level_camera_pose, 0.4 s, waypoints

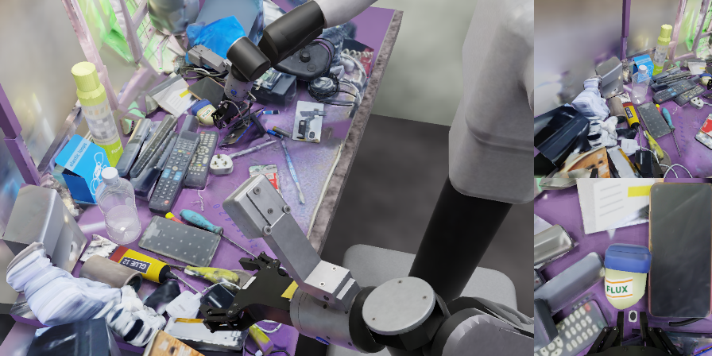R -114 799 922, -27 92 28, 71 -1 71, 19. L -49 528 302, -64 59 49, 60 -1 80, 70. Camera 818, 0 74 68, 100 1 0
R471700481473592528571499571019 L488632325436559549560499580070

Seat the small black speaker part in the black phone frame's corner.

R471700481478595522571500570019
